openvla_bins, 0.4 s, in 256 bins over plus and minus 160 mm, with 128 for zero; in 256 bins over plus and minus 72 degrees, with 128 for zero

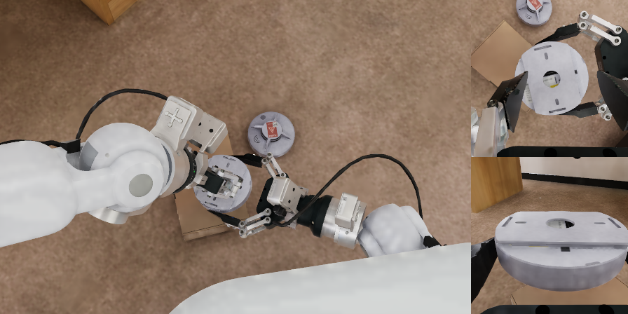R -29 43 1010, -92 -28 27, 35 -89 28, 97. L -21 22 940, 35 7 93, 80 49 -34, 67. Camera 1192, 0 -30 -95

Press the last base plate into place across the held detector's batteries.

128 128 128 128 128 128 146 119 129 119 141 142 149 171
